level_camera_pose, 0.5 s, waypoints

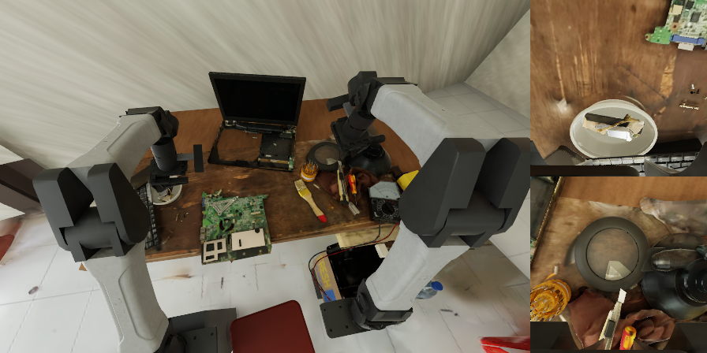R 263 461 396, 8 94 34, 97 -16 21, 31. L -347 511 329, -20 98 -5, 24 0 -97, 58. Camera 587, 0 82 57, 100 1 0
R566615349508594534597484521031 L413628332480598495524500403058

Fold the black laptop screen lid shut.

R556603362510583554584464541031 L408613324480598495526500403058
